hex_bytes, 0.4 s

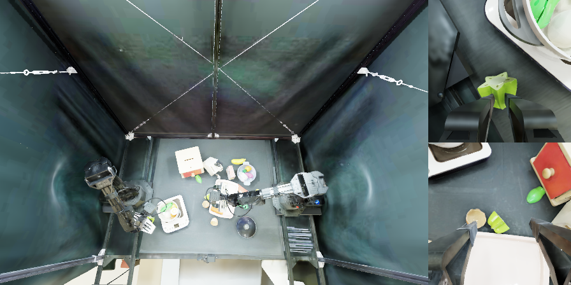R 10 1118 200, -68 71 20, 10 -18 98, 62. L -353 1218 73, 11 97 19, 86 0 -51, 12. Camera 1261, 2 90 43, 100 -2 0

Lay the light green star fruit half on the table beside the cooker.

80080080080080080000080080080080080080097B
